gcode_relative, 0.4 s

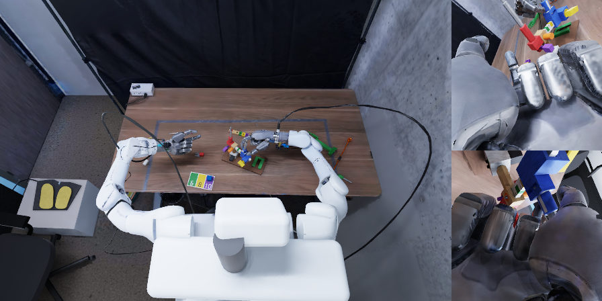R 474 -36 156, -45 63 -63, -80 -60 -3, 31, tips -53 -145 239, -49 -183 239, -25 -147 137, -3 -149 133, 15 -155 126. L 543 208 217, 10 -94 34, -5 -34 -94, 29, tips -72 147 227, -71 185 227, -35 153 129, -16 156 127, 5 164 120. Camera -160 41 1321, 48 2 -88, -1 -100 -2

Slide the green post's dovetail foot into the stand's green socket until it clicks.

T1 G91 G1 X14.7 Y-36.3 Z4.1 A-5.5 B0.4 C-4.1 S38.4
T1 M100 (thumb) -1.7 3.4 0.8
T1 M100 (index) -1.4 -3.6 0.9
T2 G91 G1 X10.8 Y-44.0 Z5.2 A6.5 B-0.7 C-4.8 S0.0
T2 M100 (thumb) 12.3 18.5 -9.1
T2 M100 (index) 6.0 -13.5 -4.4
